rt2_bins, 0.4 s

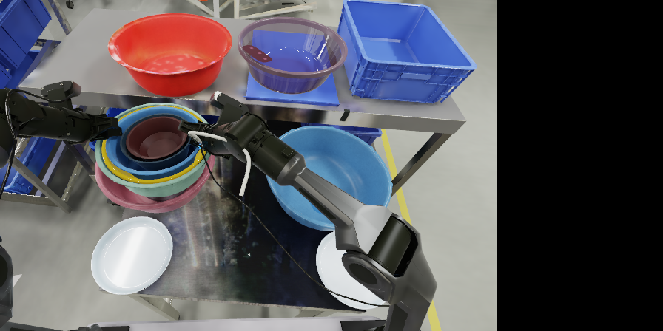R 402 82 235, 58 40 -71, 3 86 52, 38. L 419 319 240, 57 -26 -78, 5 96 -28, 41. Camera -14 8 701, 60 -4 -80, -1 -100 4

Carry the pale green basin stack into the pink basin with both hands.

0 139 139 115 128 129 126 255 141 138 115 128 130 125 255
